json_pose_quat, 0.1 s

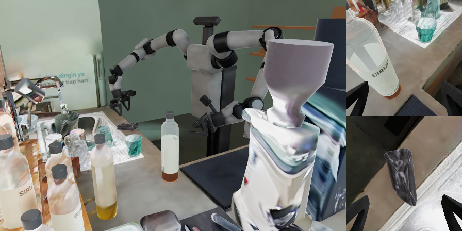R 372 -261 116, -22 25 -94, 79 61 -2, 89. L 330 327 204, 61 -66 -43, -77 -63 -13, 89. Camera 947 1093 618, -53 -78 -34, -83 56 0
{"right": {"position": [0.372, -0.261, 0.116], "rotation": [0.156, -0.439, -0.883, -0.065], "gripper": 0.089}, "left": {"position": [0.330, 0.327, 0.204], "rotation": [0.179, 0.749, -0.393, 0.502], "gripper": 0.089}}

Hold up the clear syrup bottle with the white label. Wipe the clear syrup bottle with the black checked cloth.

{"right": {"position": [0.380, -0.271, 0.105], "rotation": [0.186, -0.384, -0.901, -0.071]}, "left": {"position": [0.347, 0.357, 0.205], "rotation": [0.212, 0.731, -0.318, 0.566]}}
